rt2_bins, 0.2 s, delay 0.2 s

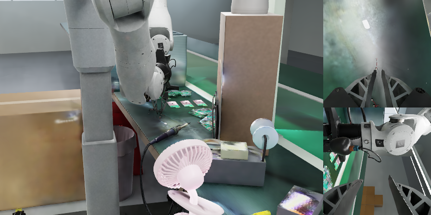R 221 -54 219, 49 87 -1, 1 1 100, 47. L 215 64 19, -2 -14 -99, -99 15 0, 14. Camera -35 -1157 450, 20 93 -31, 98 -21 0

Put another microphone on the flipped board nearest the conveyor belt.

0 128 128 128 128 128 128 109 127 127 126 128 128 128 212
